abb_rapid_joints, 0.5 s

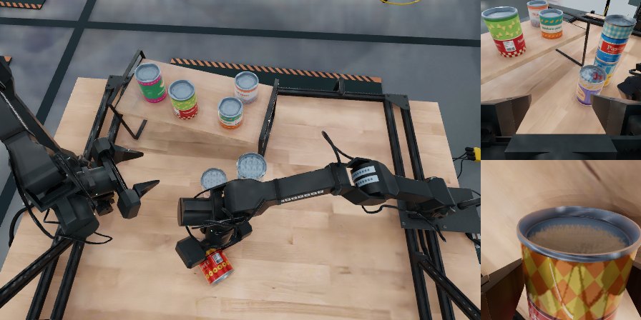R joints 11 148 129 -51 -18 64, -164 93 38, -38 26 -89, 56 -70 -44, 67. L joints -47 56 35 -61 -62 99, -5 246 175, 54 -70 -47, -79 -61 -1, 79. Camera -283 20 810, 45 2 -89, 7 -100 2
T_ROB_R: MoveAbsJ [11.0,147.9,128.7,-51.3,-18.4,64.0], vmax, fine, tool0;
T_ROB_R: g_MoveTo 67.0;
T_ROB_L: MoveAbsJ [-47.0,56.5,35.4,-61.3,-62.1,98.6], vmax, fine, tool0;
T_ROB_L: g_MoveTo 79.3;

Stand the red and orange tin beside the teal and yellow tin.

T_ROB_R: MoveAbsJ [12.2,141.5,124.0,-50.9,-13.7,64.0], vmax, fine, tool0;
T_ROB_R: g_MoveTo 56.6;
T_ROB_L: g_MoveTo 79.7;
